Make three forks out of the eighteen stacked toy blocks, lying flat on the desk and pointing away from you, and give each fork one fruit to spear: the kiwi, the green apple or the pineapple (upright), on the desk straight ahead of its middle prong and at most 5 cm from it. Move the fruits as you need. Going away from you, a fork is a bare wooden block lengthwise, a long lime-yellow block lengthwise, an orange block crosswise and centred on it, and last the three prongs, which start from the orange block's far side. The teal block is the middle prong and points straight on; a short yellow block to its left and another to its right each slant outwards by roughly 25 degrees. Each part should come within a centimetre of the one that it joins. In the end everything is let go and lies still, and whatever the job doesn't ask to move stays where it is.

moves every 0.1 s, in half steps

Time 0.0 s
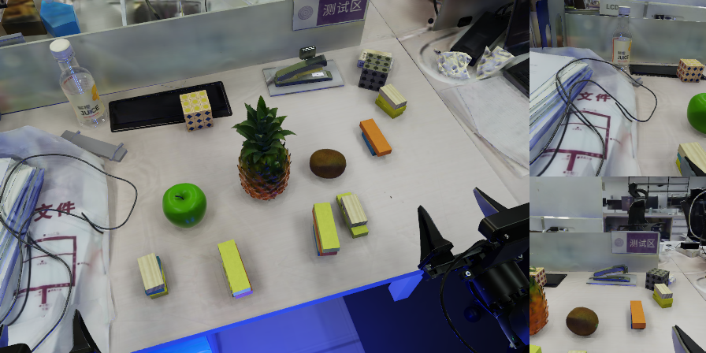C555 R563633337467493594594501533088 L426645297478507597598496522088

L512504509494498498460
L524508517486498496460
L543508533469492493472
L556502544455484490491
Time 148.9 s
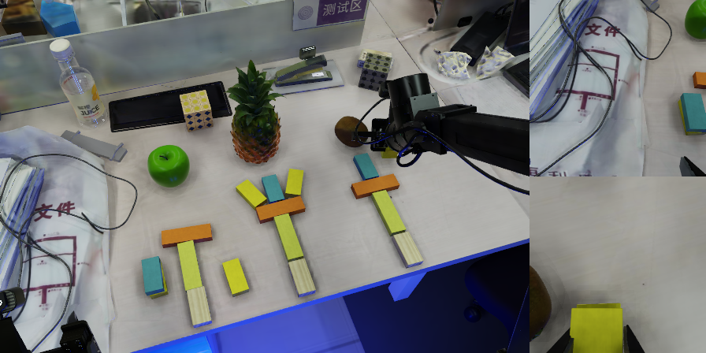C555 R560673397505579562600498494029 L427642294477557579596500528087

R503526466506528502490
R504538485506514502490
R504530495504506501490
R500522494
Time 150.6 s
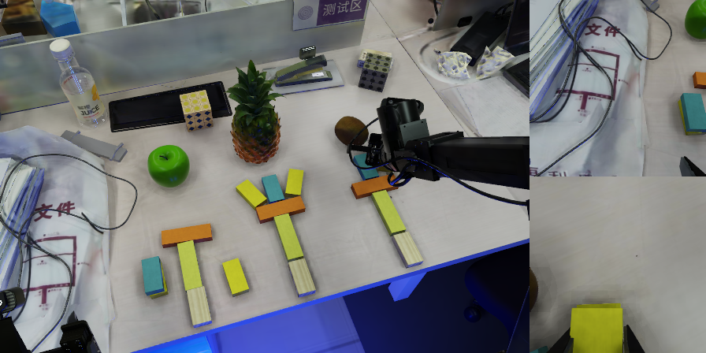C555 R560677393511574567599500484029 L427642294477557579596500528087

R500528484492500500490
R500528484490498499490
R500528484490498499490
R501528482490498499490
R501528482490498499490
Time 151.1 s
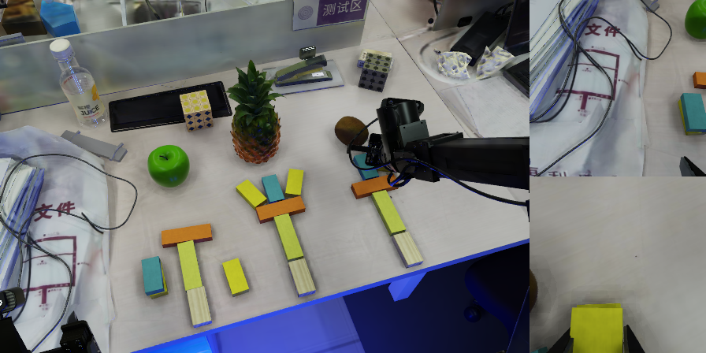C555 R560677393511573567599500484029 L427642294477557579596500528087

R500528484490498499490
R500528484490498499490
R500520485490498499490
R499512487490500499490
R497508487492500500490
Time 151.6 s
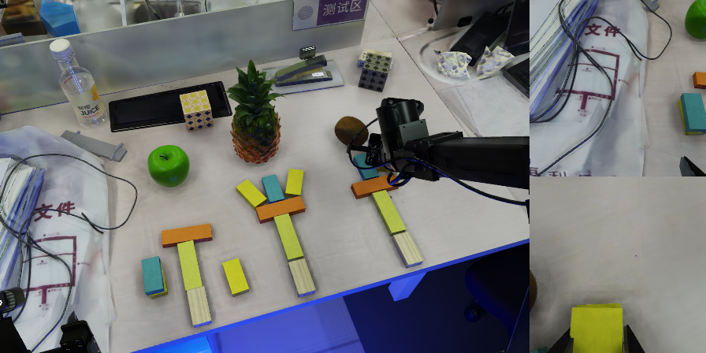C555 R560677393511574566599500483029 L427642294477557579596500528087

R497504487494500498490
R498502485
R500500484
R501500488
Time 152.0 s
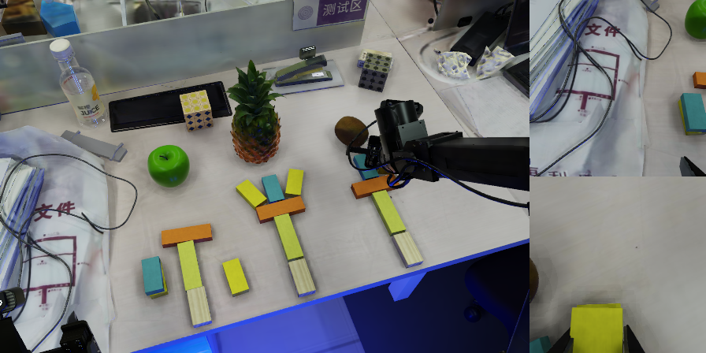C555 R560677392511575565599499483029 L427642294477557579596500528087

R502500494
hold
hold
hold
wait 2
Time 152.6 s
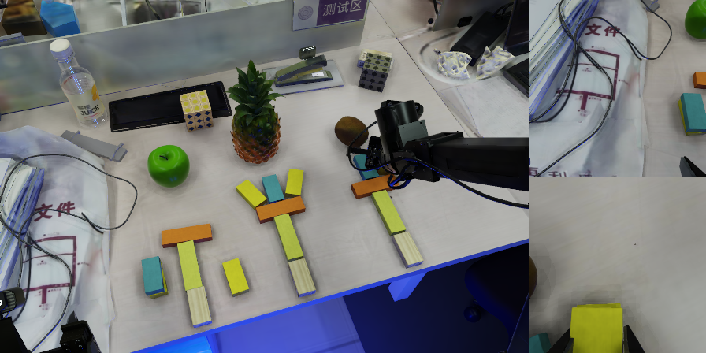C555 R560677391512576564599499484029 L427642294477557579596500528087

hold
hold
hold
R500500500500500500514
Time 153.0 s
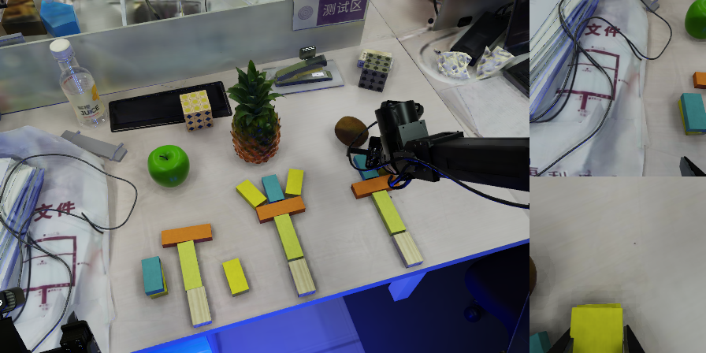C555 R560677391512576564599499484030 L427642294477557579596500528087

R500500500500500500509
R500500500500500500506
R499498504
R499498504
R499498504
R499492504
R499488504
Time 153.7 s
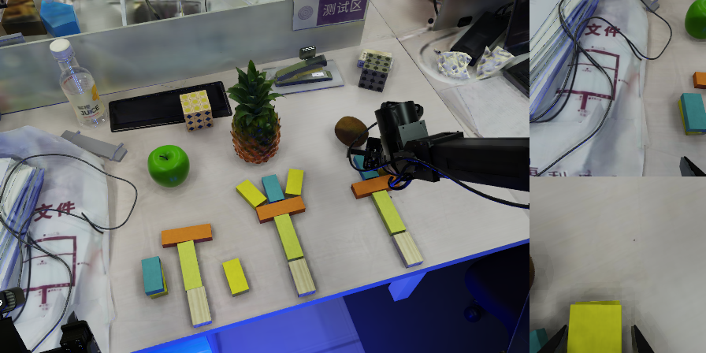C555 R560677390512576563599498484038 L427642294477557579596500528087

R499488502
R499488502
R499492504
R499494504
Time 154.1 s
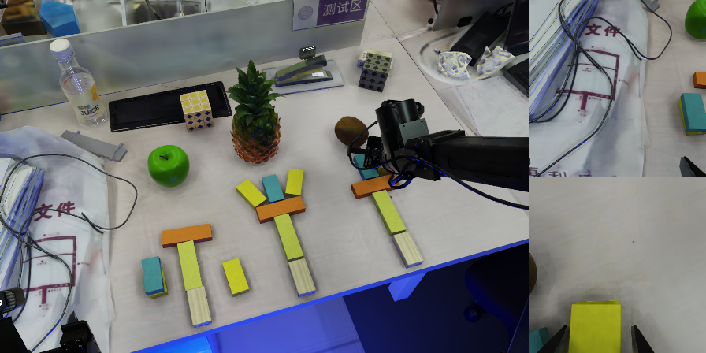C555 R560676390512576564599499484038 L427642294477557579596500528087

R499494504
R499496504
R499496504
R499496502
R499496502
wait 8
R500500500500500500477
R500500500500500500477
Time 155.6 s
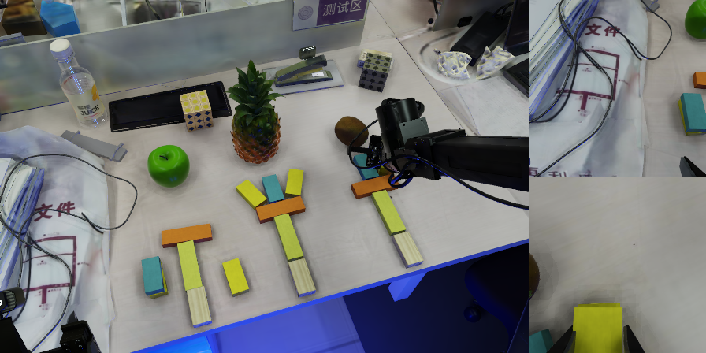C555 R560676391512576564599499484028 L427642294477557579596500528087

R500500500500500500487
R500500500500500500488
R500500500500500500488
R498482499
R496464499
R460456493500474500490
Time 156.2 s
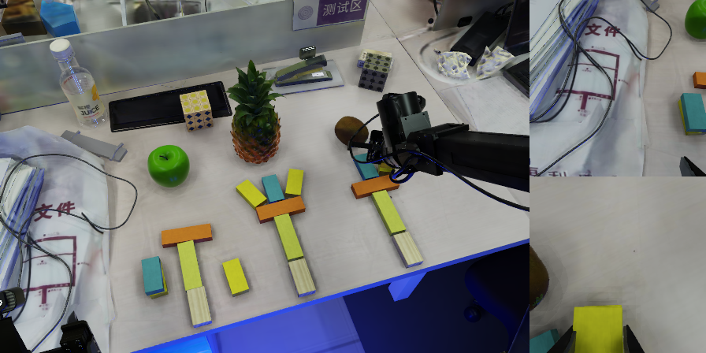C555 R559671391510576565599499485028 L427642294477557579596500528087

R428462484498448499490
R401478477496414499490
R393488475497394497490
R406510478499398498490
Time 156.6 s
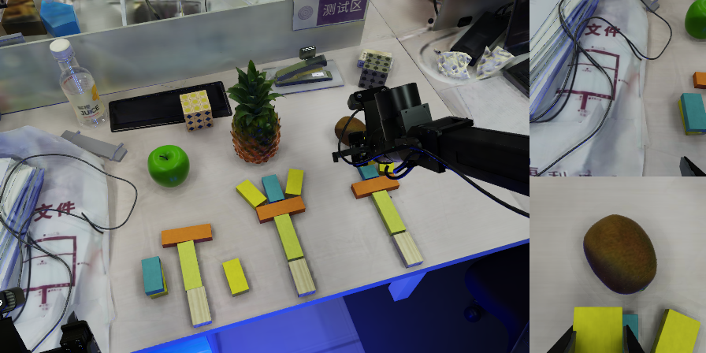C555 R542667387477577560593500536028 L427642294477557579596500528087

R422528481501412496490
R458558486499444496490
R483568493501466498490
R502554494502484501490
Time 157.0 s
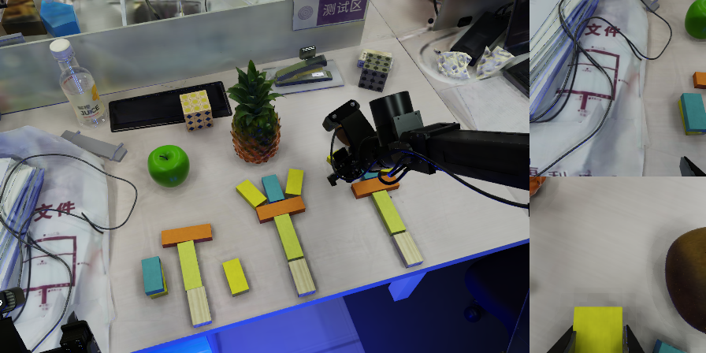C555 R534676385460578548577500564028 L427642294477557579596500528087

R509538490501492502490
R505516495
R497508497
R497504497
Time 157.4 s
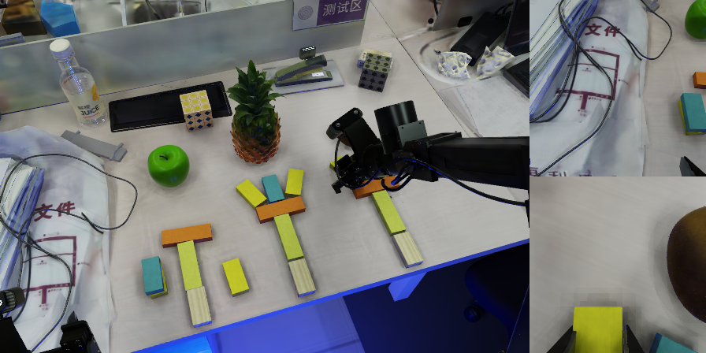C555 R536679384459577549576499565028 L427642294477557579596500528087

R497506497
R497506495
R499506498
R497506497
R497506497
R497506497
R499506498
R499506498
R499504498
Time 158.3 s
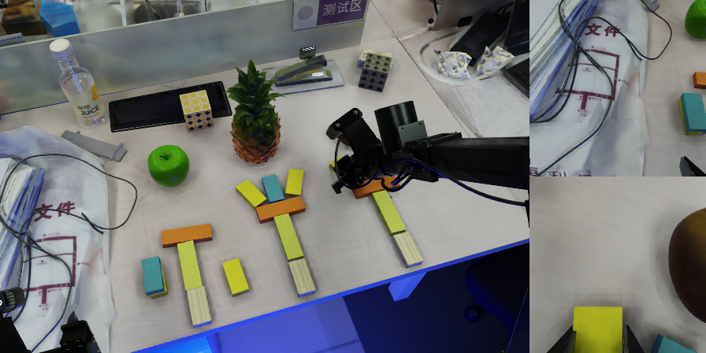C555 R536679384458577549576500565028 L427642294477557579596500528087

R499506498
R499506498
R499506498
R499506498
R499506498
R499504498
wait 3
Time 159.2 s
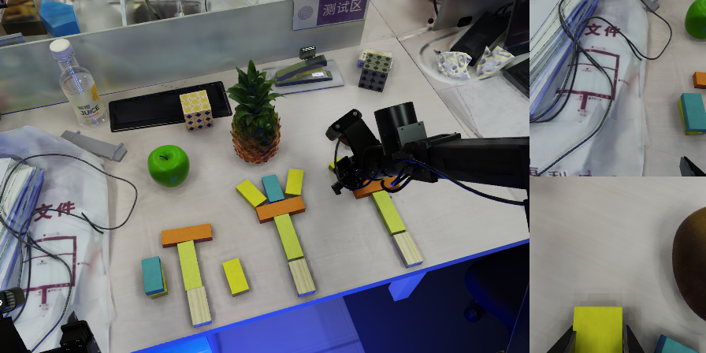C555 R535679384458577548575500566028 L427642294477557579596500528087

R500500500500500500514 L512506509498500499460
R500500500500500500509 L522512517496500499460
R502500501500502500505 L542524534487498494472
L557534549479496492492
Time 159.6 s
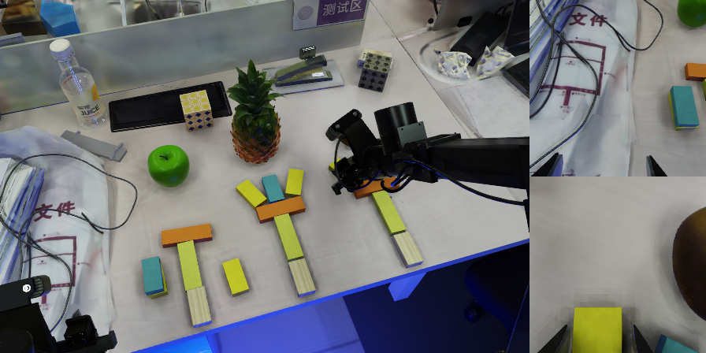C555 R535679384458577548575500566037 L434646299480563575597501525047

R509488490 L574542562470496490500
R517474484 L581544568466496489500
R539448465502506501523 L576542562466496489500
R556434447503510503523 L566542553470496490500
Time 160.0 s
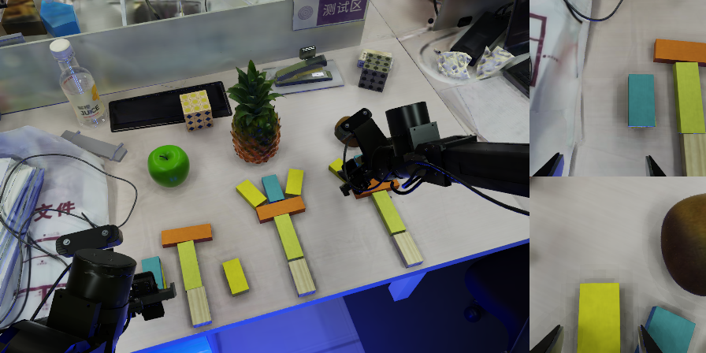C555 R540673379459576550577500564052 L449655312484580558597501526046

R575430429507516506514 L549540540477498492500
R590432421510522509500 L537540533483498493500
R597436417512528509500 L519530522489498495500
R597440417514532510500 L508522515495500496500
